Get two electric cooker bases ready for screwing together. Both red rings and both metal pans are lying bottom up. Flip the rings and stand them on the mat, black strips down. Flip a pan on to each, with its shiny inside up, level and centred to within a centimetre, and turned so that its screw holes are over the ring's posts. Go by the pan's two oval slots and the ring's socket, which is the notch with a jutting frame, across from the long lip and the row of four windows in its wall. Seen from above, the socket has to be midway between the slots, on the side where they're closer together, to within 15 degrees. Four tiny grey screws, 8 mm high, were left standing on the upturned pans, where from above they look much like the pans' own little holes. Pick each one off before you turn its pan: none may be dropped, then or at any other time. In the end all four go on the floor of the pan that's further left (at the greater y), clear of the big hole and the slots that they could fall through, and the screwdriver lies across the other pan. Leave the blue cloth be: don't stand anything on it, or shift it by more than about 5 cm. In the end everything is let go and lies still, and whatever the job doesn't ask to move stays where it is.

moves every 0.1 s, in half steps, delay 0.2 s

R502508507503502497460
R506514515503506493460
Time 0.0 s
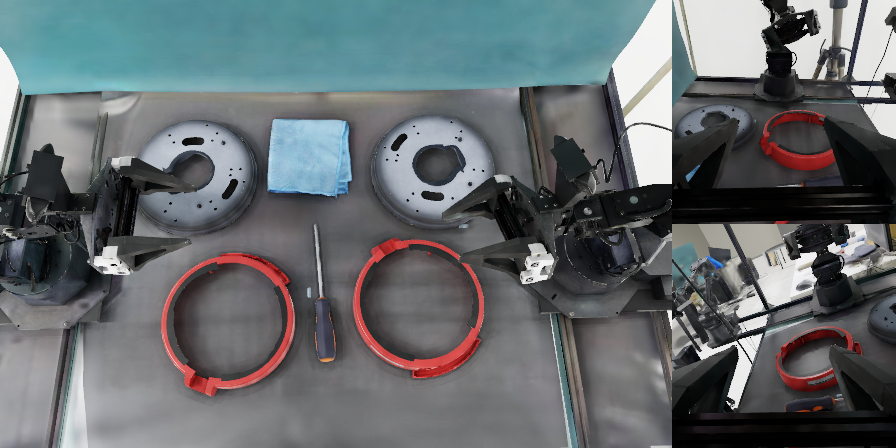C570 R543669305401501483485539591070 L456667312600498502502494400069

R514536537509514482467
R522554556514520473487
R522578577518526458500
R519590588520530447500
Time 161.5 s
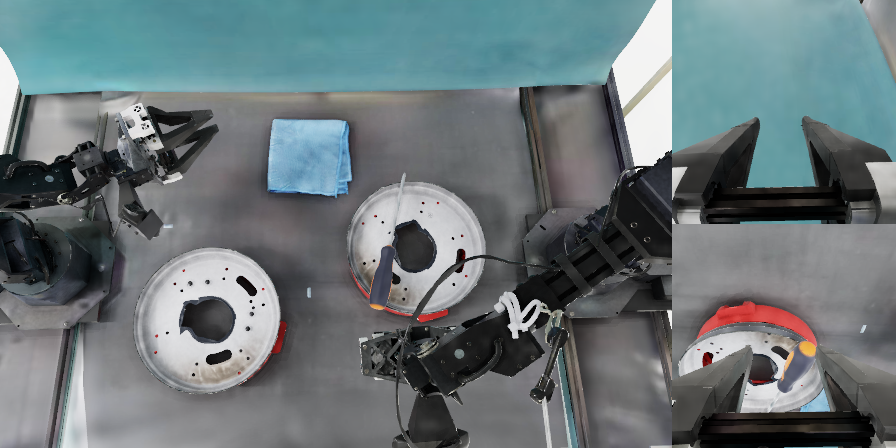C570 R531700276499597525400500493047 L459673350590500545500600500033

hold
hold
hold
hold
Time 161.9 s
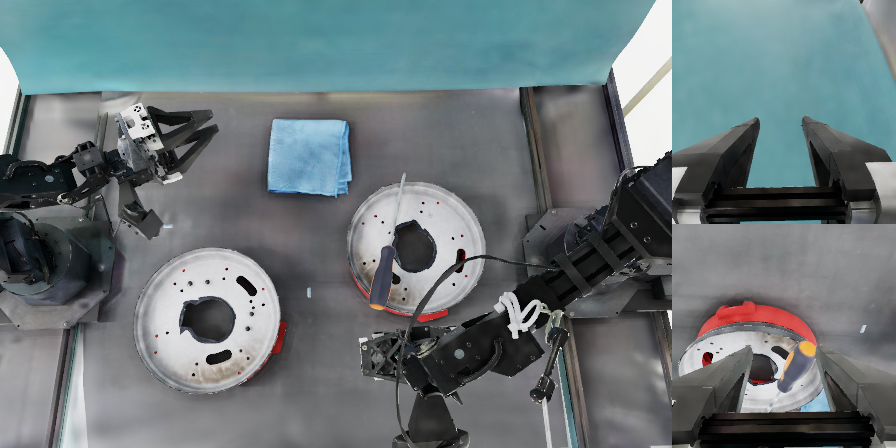C570 R531700276499597525400500493047 L459673350590500545500600500033

hold
hold
hold
hold
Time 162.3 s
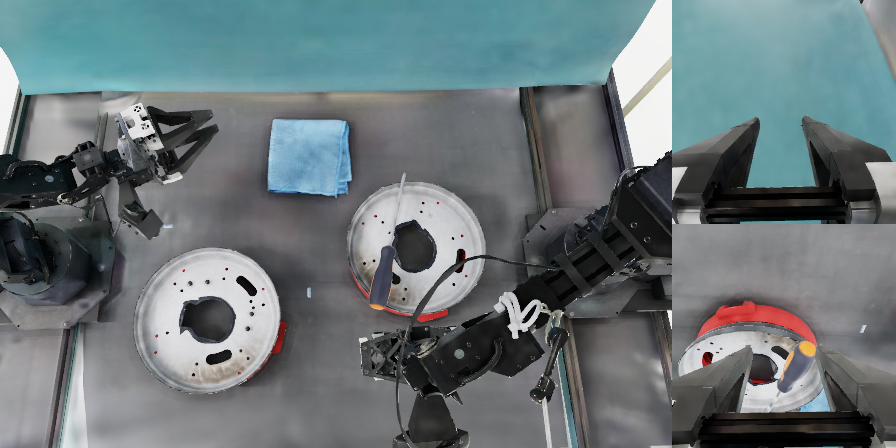C570 R531700276499597525400500493047 L459673350590500545500600500033

done
